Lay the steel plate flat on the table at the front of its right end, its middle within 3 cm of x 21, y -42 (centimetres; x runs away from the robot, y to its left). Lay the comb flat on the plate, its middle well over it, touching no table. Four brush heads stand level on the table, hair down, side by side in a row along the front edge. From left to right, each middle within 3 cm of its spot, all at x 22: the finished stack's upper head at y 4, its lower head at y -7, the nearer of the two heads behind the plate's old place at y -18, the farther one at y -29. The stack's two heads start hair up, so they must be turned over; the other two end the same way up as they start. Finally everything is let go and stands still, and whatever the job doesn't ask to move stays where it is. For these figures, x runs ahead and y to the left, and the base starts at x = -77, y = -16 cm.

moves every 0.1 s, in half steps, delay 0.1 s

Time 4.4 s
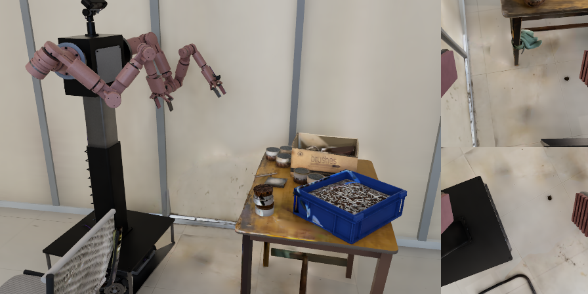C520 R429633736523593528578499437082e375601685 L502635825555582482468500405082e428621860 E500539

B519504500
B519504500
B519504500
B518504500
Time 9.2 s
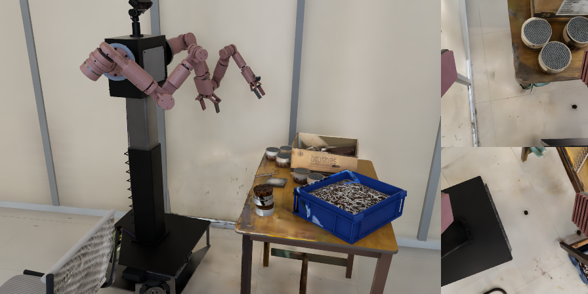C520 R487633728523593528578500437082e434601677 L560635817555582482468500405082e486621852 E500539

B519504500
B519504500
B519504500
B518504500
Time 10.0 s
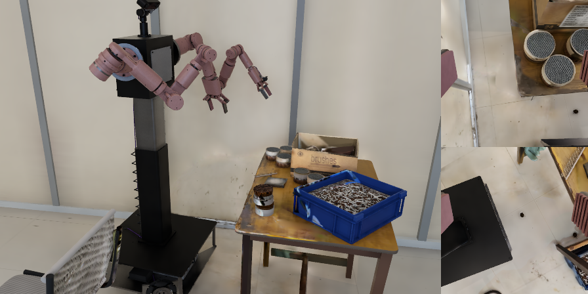C520 R496633726523593528578500437082e443601676 L570635816555582482468500405082e496621851 E500539

B519504500
B519504500
B519504500
B518504500
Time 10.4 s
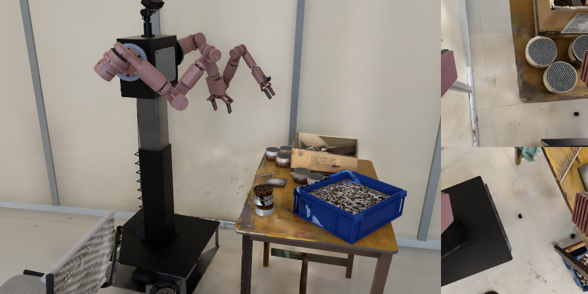C520 R501633726523593528578500437082e448601675 L575635815555582482468500405082e501621850 E500539

B518504500
B518504500
B518504500
B519504500
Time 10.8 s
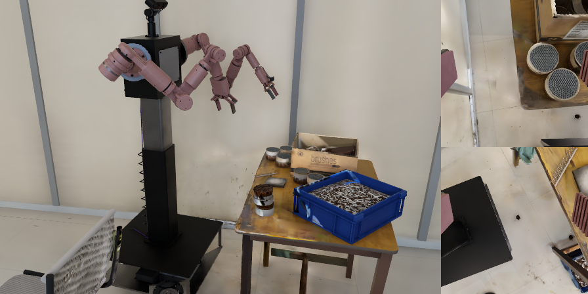C520 R506633725523593528578500437082e453601674 L580635815555582482468500405082e506621849 E500539

B519504500
B519504500
B519504500
B518504500
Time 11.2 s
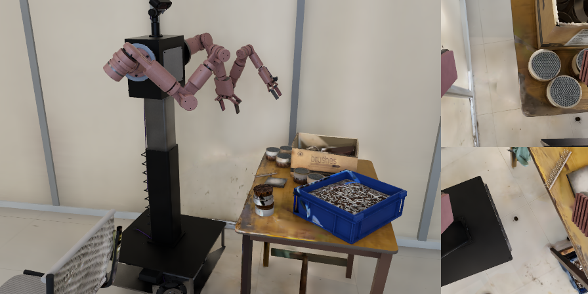C520 R511633724523593528578500437082e458601674 L585635814555582482468500405082e510621849 E500539

B518504500
B518504500
B519504500
B519504500
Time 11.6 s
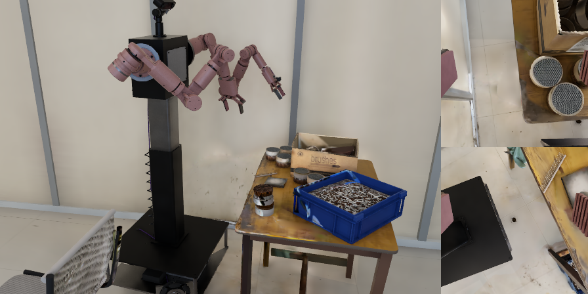C520 R516633724523593528578500437082e463601673 L589635813555582482468500405082e515621848 E500539

B519504500
B519504500
B518504500
B518504500
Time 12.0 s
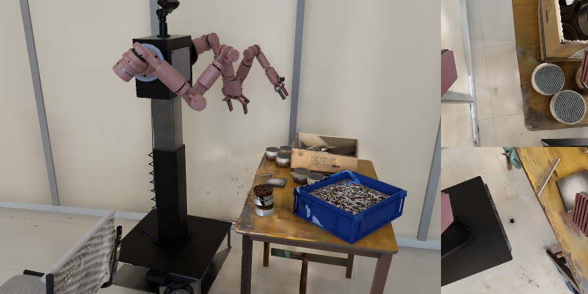C520 R521633723523593528578500437082e468601672 L594635813555582482468500405082e520621847 E500539

B518504500
B518504500
B519504500
B519504500
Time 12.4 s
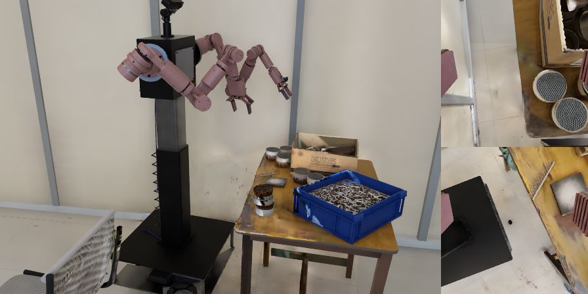C520 R526633722523593528578500437082e472601672 L599635812555582482468500405082e525621847 E500539

B519504500
B519504500
B518504500
B518504500
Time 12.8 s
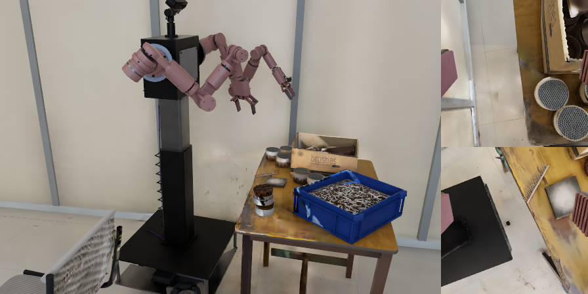C520 R531633721523593528578500437082e477601671 L604635811555582482468500405082e530621846 E500539

B518504500
B518504500
B519504500
B519504500
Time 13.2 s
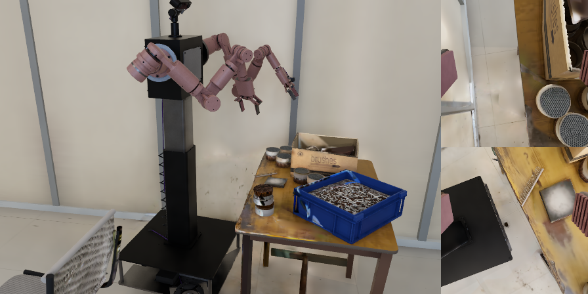C520 R535633721523593528578500437082e482601670 L609635811555582482468500405082e535621845 E500539

B519505500
B519505500
B518504500
B518504500
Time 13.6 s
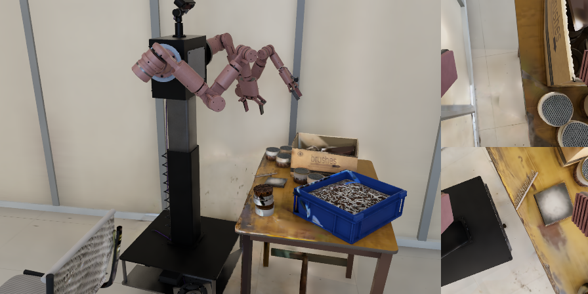C520 R540633720523593528578500437082e487601670 L614635810555582482468500405082e540621845 E500539

B518504500
B518504500
B519504500
B519504500
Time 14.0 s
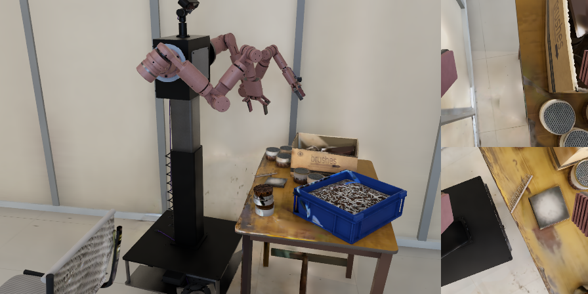C520 R545633720523593528578500437082e492601669 L619635809555582482468500405082e544621844 E500539

B519504500
B519504500
B518504500
B518504500
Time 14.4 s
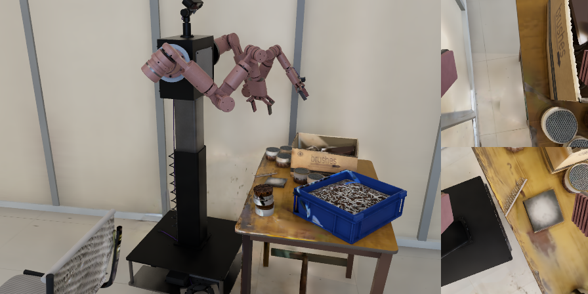C520 R550633719523593528578500437082e497601669 L624635809555582482468500405082e549621844 E500539

B518504500
B518504500
B519504500
B519504500
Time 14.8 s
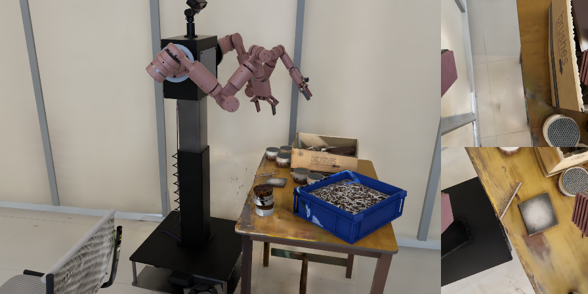C520 R555633718523593528578500437082e501601668 L628635808555582482468500405082e554621843 E500539

B514503500
B509502500
hold
hold
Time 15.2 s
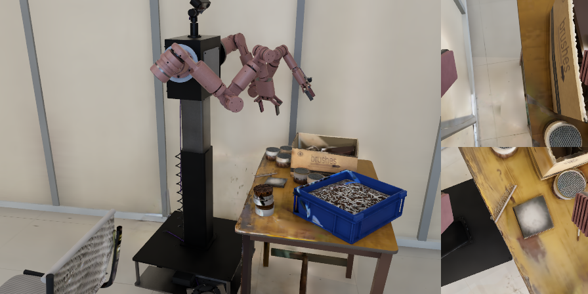C520 R559633718523593528578500437082e505601667 L632635808555582482468500405082e558621842 E500539

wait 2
R500514500e500514500 L500514500e502512499
R500528500e500528500 L500528500e502526499
R500534500e503536503 L498534501e509536497
R501536502e503540503 L500536500e509538497
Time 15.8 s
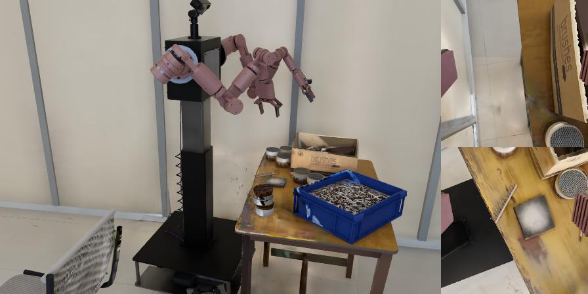C520 R558636718522593528578500437082e505604667 L632638808555582482468500405082e557623842 E500539

R500536500e502538499 L500536500e506536498
R499534498e504538501 L499534503e512536498
R500536500e505540503 L500536500e512540498
R501536502e503538501 L502536499e508536497
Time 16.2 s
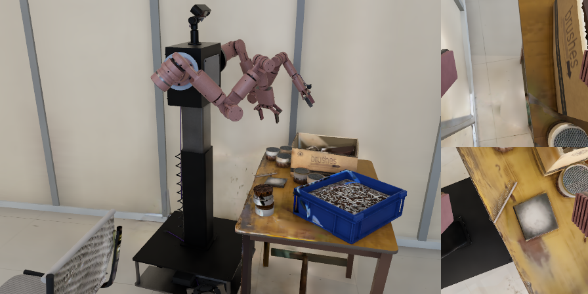C520 R558643718522594527578500437082e505610667 L632645808555582482468500405082e557630842 E500539

R500532500e505538503 L500534500e514538498
R500536500e505542503 L500536500e514540498
R500536500e503540501 L500534500e508538497
R500536500e500536500 L500536500e504536499
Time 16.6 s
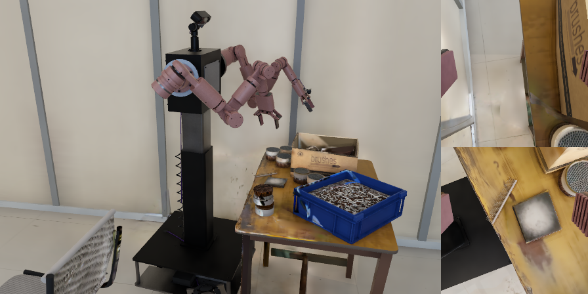C520 R559650718523593527578500437082e505618667 L632652808555582482468500405082e558638842 E500539

R498534501e504536501 L498534501e510536499
R501536502e504540501 L500536500e509538497
R500536500e503538501 L502536499e506536498
R499532498e505538503 L498534501e512536498
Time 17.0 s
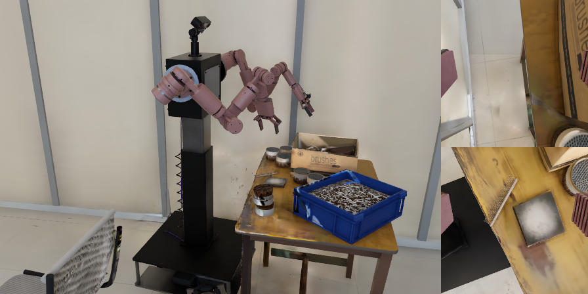C520 R559657718523593528578500437082e505625667 L632659808555581482468500405082e557644842 E500539

R500536500e505540503 L500536500e512540498
R501524502e503526501 L502524499e508524497
R500510500e505514503 L498510501e513514496
R500506500e508514504 L500506500e518512496
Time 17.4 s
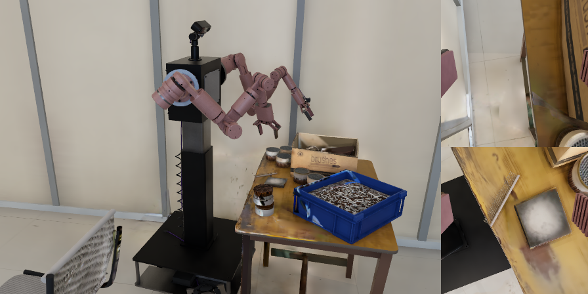C520 R558663718522593528578500437082e504630667 L632665808555582482468500405082e556649842 E500539

R500508500e503512501 L502506499e509510497
R500504500e502506499 L500504500e506506498
R500506500e503508501 L500506500e508506497
R500506500e503508501 L500506500e508508499
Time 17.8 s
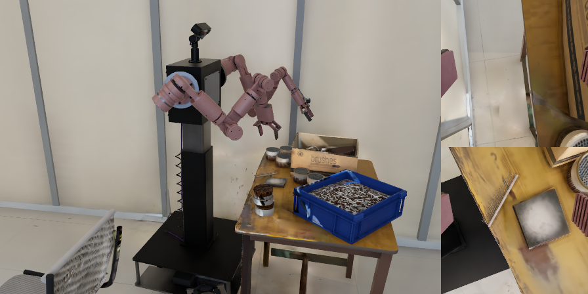C520 R559663718523593528578500437082e505631667 L632665808555582482468500405082e557651842 E500539

R500506500e504508501 L500506500e510508499
R500506500e504510501 L500506500e511508496
R500506500e505510503 L500506500e513510496
R500504500e505512503 L500506500e516510497
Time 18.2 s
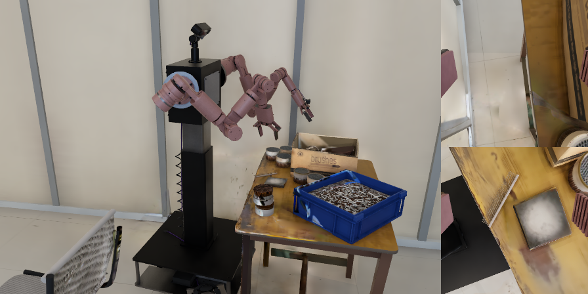C520 R558664718522593528578500437082e505632667 L632666807555581481468500405082e557652842 E500539

R500504500e508512504 L500504500e516512497
R501508502e503510501 L502506499e508508497
R500506500e500506500 L500506500e504504499
R500506500e500508500 L500506500e506506498
